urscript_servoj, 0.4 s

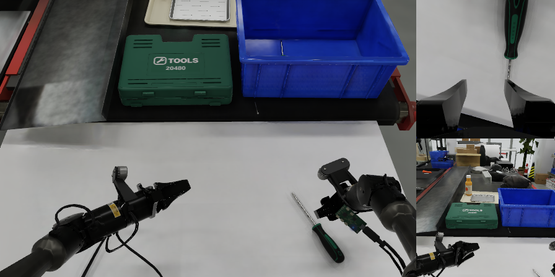R joints -6 107 -69 2 38 -28, 417 -337 56, 35 -1 -94, -33 94 -13, 56. L joints -11 102 -52 63 -57 -103, 390 45 199, 48 -87 -12, 33 31 -89, 54. Camera 1 1 883, 61 -2 -79, -3 -100 1
servoj([-0.0965, 1.8634, -1.2054, 0.0360, 0.6673, -0.4846]) # right
rq_move(88) # right
servoj([-0.1998, 1.7720, -0.9106, 1.0945, -0.9878, -1.8030]) # left
rq_move(93) # left

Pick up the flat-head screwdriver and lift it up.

servoj([-0.1000, 1.8722, -1.1276, 0.0501, 0.8073, -0.5522]) # right
rq_move(71) # right
rq_move(95) # left
